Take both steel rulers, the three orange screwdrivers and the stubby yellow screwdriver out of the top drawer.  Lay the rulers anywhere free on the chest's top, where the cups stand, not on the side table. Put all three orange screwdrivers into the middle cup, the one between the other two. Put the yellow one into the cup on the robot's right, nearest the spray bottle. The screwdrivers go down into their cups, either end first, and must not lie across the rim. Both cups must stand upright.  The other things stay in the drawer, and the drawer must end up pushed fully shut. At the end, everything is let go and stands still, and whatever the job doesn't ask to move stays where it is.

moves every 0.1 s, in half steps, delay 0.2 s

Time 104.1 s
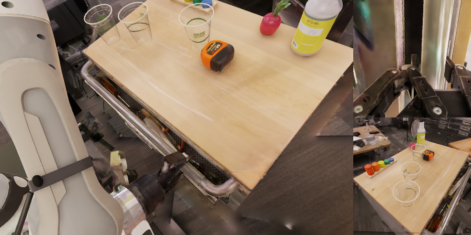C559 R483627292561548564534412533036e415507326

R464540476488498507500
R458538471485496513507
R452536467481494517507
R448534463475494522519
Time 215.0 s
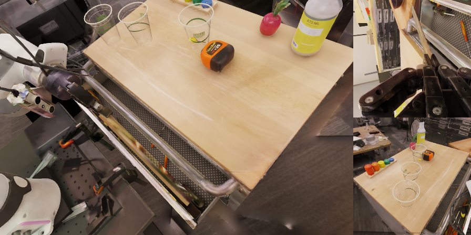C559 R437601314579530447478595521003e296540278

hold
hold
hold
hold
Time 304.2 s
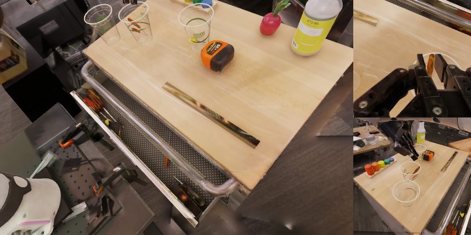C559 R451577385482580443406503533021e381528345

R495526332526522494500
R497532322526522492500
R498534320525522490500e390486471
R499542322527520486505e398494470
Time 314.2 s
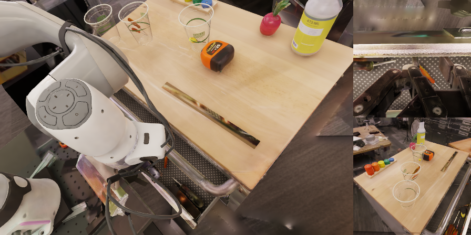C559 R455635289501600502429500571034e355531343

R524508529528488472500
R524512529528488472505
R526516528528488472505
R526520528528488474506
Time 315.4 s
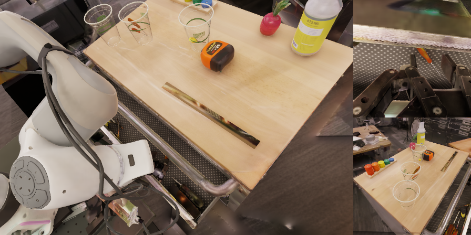C559 R460639297525591534419500559040e362528344

R521514513506498496500
R521512513504500496500
R519510513
R519510511
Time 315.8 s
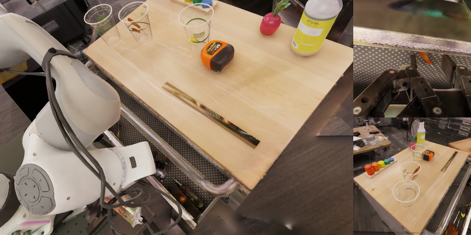C559 R460640297525590536418500557040e364528345

R519510509
R516508507
R514506503
R510504499
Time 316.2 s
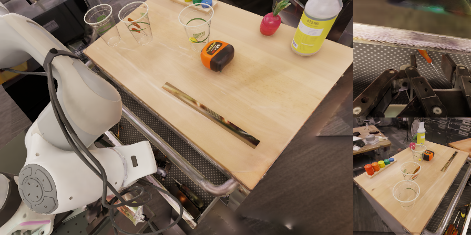C559 R461641299525589537418500557040e365527345

R506502498
hold
hold
hold
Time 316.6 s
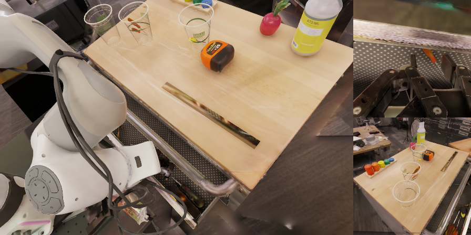C559 R463641299526589538418500557040e368527345

hold
hold
hold
hold
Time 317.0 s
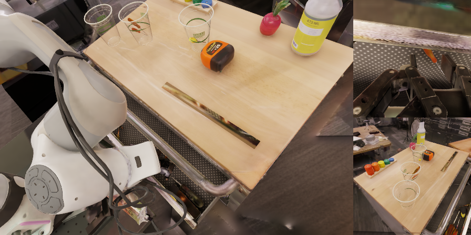C559 R463641299526589537418500557040e368527345

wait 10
R498504500
R500510502
R500514502
R502516504
R506516504
R508514503e522500503
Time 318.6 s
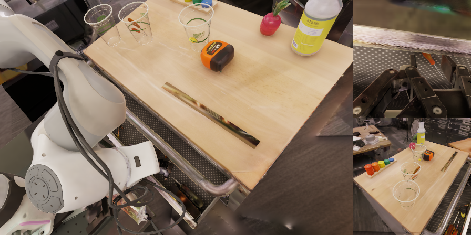C559 R462643299526589537418500557040e367527345

R510514501e524498502
R512512503
R512510503
R512506503
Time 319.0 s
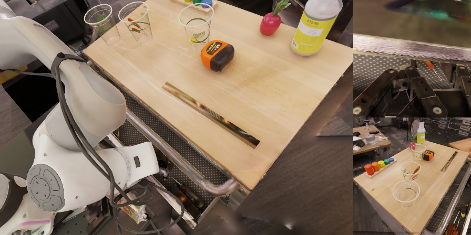C559 R461644299526589537418500557040e367528345

R512506503
R512506503
R512506503
R512504503
R508502501
R504502502
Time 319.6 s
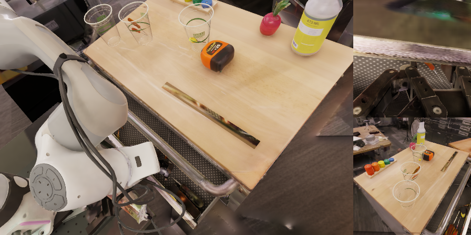C559 R462645299526589537418501557040e368528345

hold
hold
hold
hold
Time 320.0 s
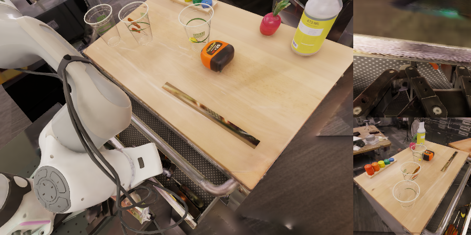C559 R463645299527589537418500557040e370527345

R498498500500500500492
R498496498500500500492
R498496498500498500486
R496496498500498502492
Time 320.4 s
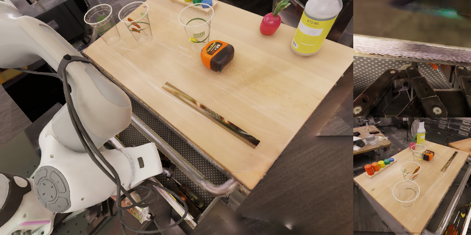C559 R463645299527589538418500558035e370527345

R496496498500498502470
R494496500500498502476
R494496500500498502479
R494496500500500502489
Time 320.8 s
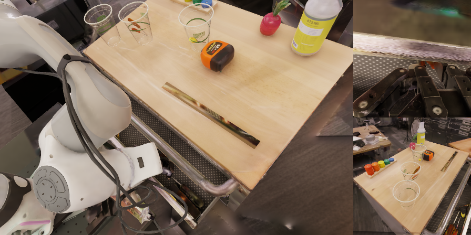C559 R463645299527589537418501558011e370527345

R494496500500500502491
R494496500500500502491
R494496498500500502491
R494496498
R494496498
R496496498
R496496500
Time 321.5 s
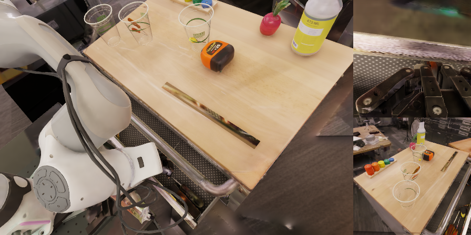C559 R463645299527589537418501557009e370526345

R498496502
R500496502
hold
hold
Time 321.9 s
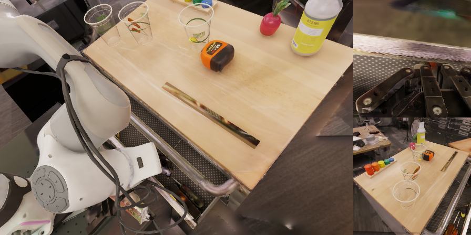C559 R463644299526589537418500557009e370526345

hold
hold
hold
hold
hold
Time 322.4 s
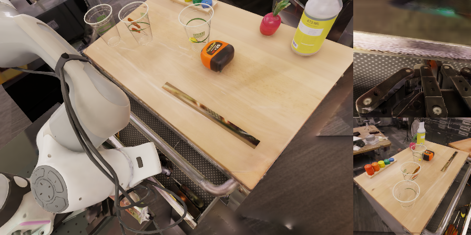C559 R463644299526589538418500557009e370526345

hold
hold
R500500498500500500514
R500500498500500500506
R500500498500500500506
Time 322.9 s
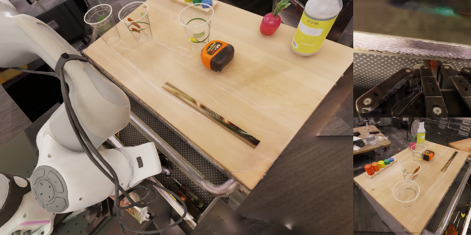C559 R462644299526589538418500558009e370526345

hold
hold
hold
hold
